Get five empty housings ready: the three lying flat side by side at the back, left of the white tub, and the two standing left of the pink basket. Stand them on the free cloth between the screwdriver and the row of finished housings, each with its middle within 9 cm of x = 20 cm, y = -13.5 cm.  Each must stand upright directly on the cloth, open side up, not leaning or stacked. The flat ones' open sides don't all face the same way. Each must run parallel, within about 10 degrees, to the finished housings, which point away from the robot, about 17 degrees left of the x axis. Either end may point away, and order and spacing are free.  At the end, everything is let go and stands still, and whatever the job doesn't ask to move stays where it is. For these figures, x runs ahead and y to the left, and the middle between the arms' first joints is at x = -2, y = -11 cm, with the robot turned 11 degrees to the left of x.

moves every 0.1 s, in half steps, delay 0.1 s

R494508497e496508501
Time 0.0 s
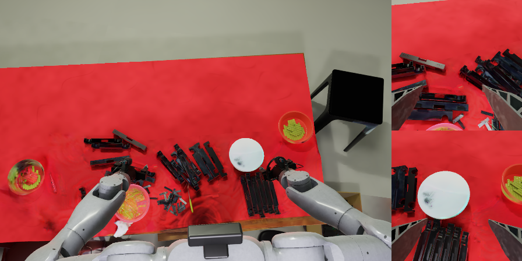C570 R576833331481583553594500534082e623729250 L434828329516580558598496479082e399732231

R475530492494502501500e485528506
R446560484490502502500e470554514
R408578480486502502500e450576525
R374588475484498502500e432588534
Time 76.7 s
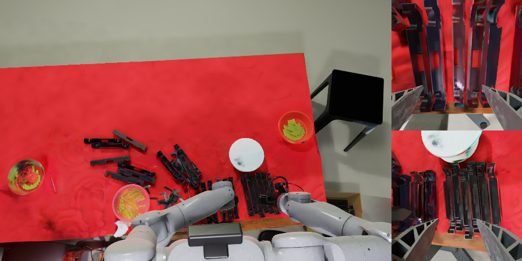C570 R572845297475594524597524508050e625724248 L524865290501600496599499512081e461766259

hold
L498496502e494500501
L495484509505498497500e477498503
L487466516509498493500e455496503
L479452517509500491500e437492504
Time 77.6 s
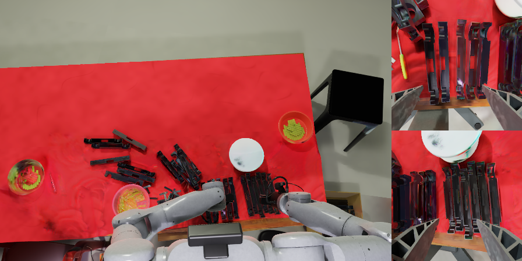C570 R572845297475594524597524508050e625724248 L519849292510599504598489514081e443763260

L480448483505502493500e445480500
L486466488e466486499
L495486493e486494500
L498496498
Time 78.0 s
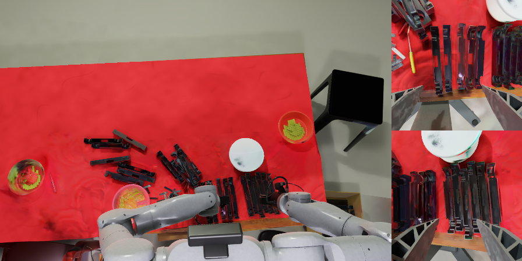C570 R572845297475594524597524508050e625724248 L516842289514599507598486513081e435760260

hold
hold
hold
hold
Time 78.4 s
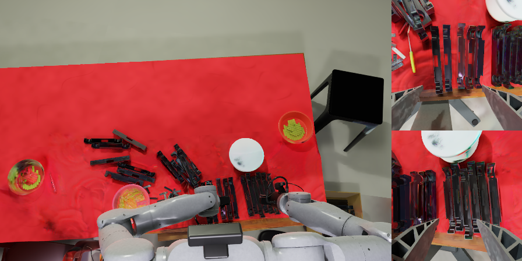C570 R572845297475594524597524508050e625724248 L516842289514599507598486513081e435760260

hold
hold
hold
hold
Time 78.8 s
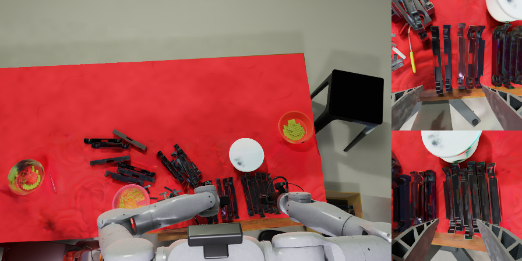C570 R572845297475594524597524508050e625724248 L516842289514599507598486513081e435760260

hold
hold
hold
hold
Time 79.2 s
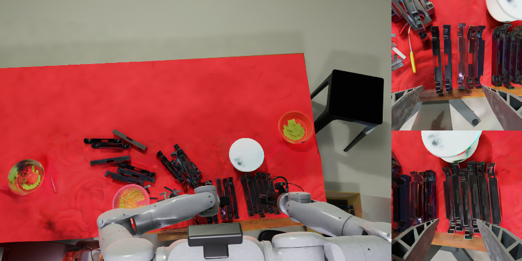C570 R572845297475594524597524508050e625724248 L516842289514599507598486513081e435760260

done
